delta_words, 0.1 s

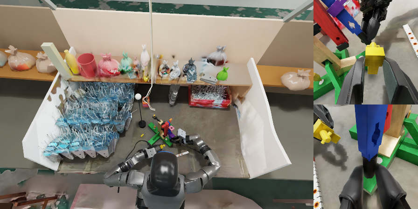R 105 1057 419, -92 39 9, 15 14 98, 15. L 27 1038 363, 85 22 48, 36 43 -83, 22. Camera 1120, 0 83 56, 100 -1 0

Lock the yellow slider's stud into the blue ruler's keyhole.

R right 3 up 5 near 20 tipnear 4 cw 5 tipright 2 close 15 L left 4 up 20 near 3 tipaway 16 cw 3 tipleft 5 close 22
